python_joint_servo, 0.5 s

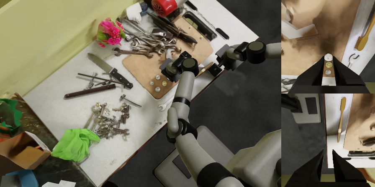R joints -40 88 -57 -135 -7 38 -59, 332 -279 123, 0 0 -100, 100 -2 0, 24. L joints -42 -14 -64 -57 -30 61 -67, 470 -100 24, 0 1 -100, -100 -7 0, 25. Camera 240 294 1238, 21 -19 -96, -67 -74 0
right.servo_j([-0.693, 1.536, -1.001, -2.360, -0.116, 0.656, -1.034])
right.gripper.move(0.024)
left.servo_j([-0.730, -0.246, -1.121, -0.987, -0.518, 1.062, -1.162])
left.gripper.move(0.025)

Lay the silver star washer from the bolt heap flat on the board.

right.gripper.move(0.025)
left.servo_j([-0.714, -0.255, -1.112, -0.973, -0.524, 1.050, -1.146])
left.gripper.move(0.021)
